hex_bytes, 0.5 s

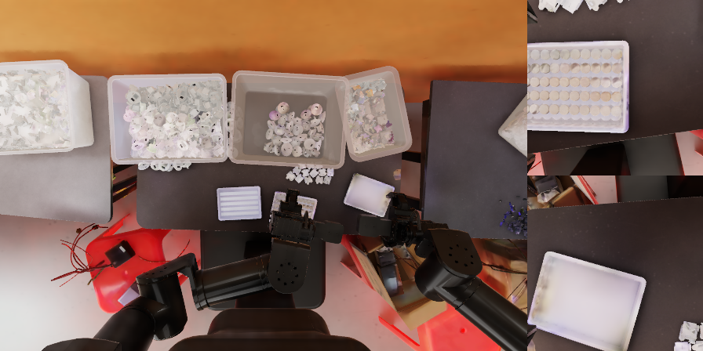R 361 890 -175, 1 100 0, 8 0 100, 107. L 75 911 -168, 0 100 0, -21 0 -98, 107. Camera 950, 1 100 -7, 100 -1 0

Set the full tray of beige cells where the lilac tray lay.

8008008008008008000008177D39E48067F87FF000
